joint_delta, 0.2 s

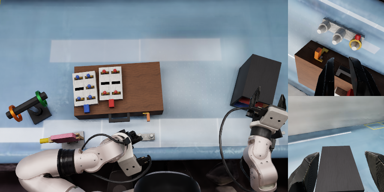R joints 3 -41 -26 -40 58 38 -35, 302 -314 215, 93 -37 -9, -37 -93 1, 60. L joints -52 69 -61 -54 32 19 -73, 202 73 97, 32 -23 -92, -37 86 -35, 19. Camera 98 33 940, 27 0 -96, 0 -100 0

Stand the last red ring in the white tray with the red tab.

R500500500500500500500501 L472429447518576504395501
